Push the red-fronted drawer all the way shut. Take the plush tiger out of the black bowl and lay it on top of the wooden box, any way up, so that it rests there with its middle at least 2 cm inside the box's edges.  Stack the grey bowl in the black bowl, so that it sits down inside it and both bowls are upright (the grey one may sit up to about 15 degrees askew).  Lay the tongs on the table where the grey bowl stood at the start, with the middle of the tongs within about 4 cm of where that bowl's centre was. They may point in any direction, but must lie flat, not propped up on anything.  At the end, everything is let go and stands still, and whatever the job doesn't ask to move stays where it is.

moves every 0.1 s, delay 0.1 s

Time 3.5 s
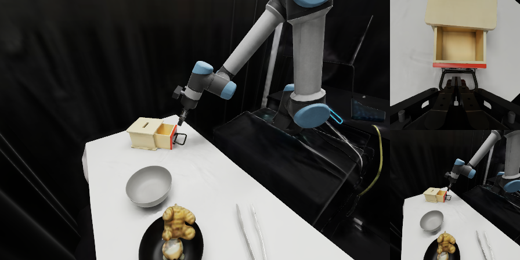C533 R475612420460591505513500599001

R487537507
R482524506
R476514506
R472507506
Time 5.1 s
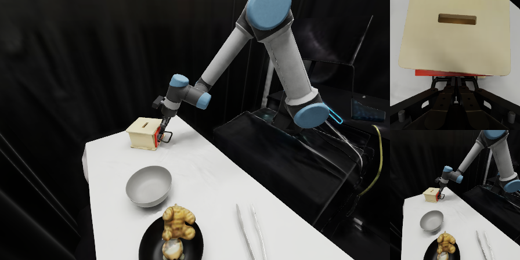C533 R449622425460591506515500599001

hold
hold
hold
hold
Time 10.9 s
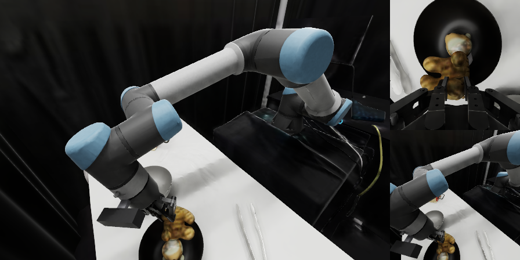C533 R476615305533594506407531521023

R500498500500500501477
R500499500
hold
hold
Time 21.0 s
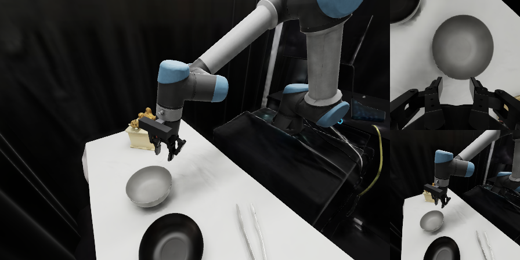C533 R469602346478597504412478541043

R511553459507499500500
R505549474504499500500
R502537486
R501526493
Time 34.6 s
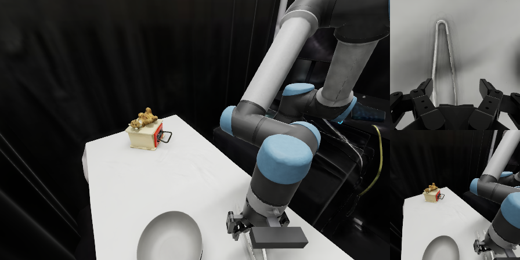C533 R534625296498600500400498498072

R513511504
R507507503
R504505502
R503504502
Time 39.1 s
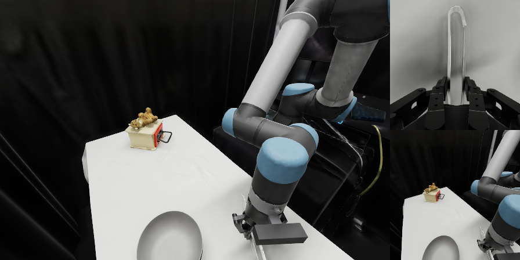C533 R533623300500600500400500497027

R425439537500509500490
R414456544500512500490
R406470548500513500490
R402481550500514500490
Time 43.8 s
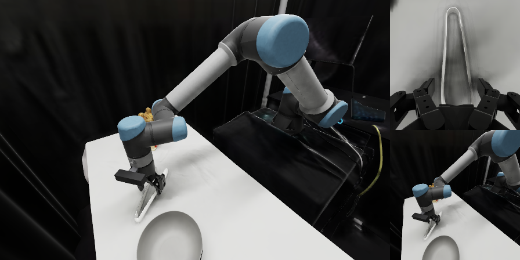C533 R451636342500600500403500526066

R499446500
R499434499500500500505
R499426499500500500505
R499433499500500500506
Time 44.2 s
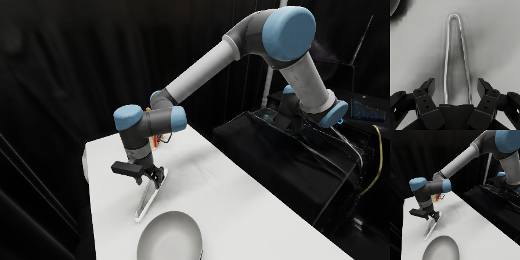C533 R451624342500600500403500526066

R499442499500500500506
R499459499
R499473499
R499484499
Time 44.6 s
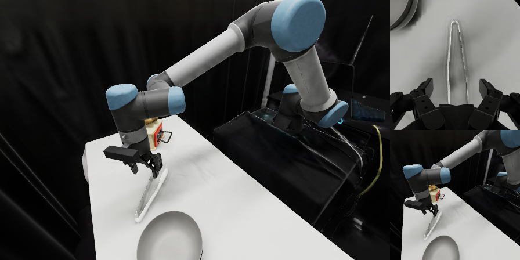C533 R451611342501600500404501526072

R498490499
R498494499
R499498500
hold
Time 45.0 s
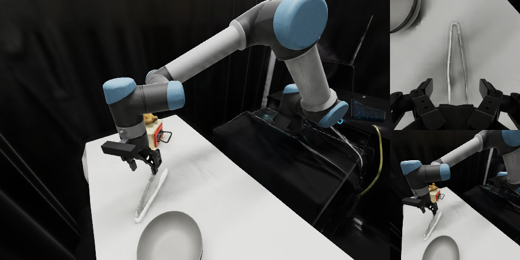C533 R451608341500600500404500526072

hold
R500502500
R500502500
R500503500
R500503500
R501503500
R501503500
R501503500
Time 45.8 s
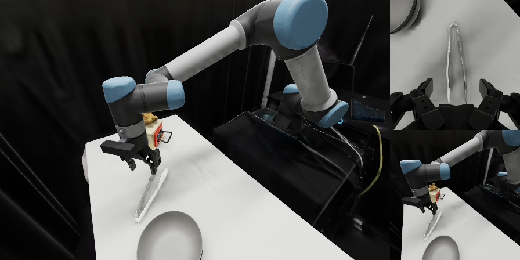C533 R451608341500600500404500526072

R501502500
R501502500
R501502500
hold
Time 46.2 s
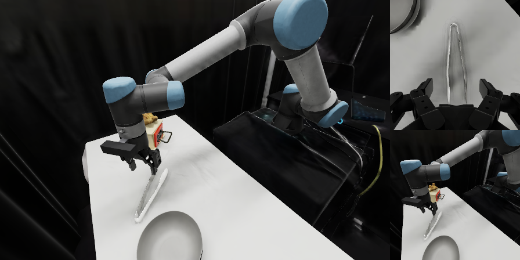C533 R451609341500600500403500526072

hold
hold
hold
hold
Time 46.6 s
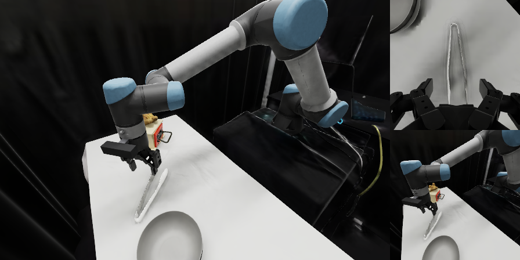C533 R451609341500600500403500526072

hold
hold
hold
hold
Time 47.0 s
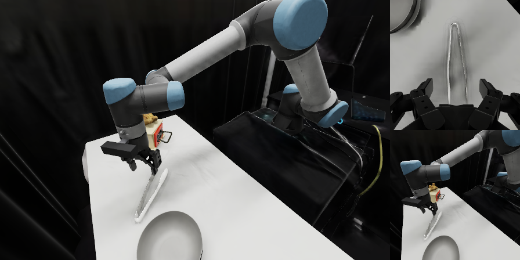C533 R451609341500600500403500526072

done
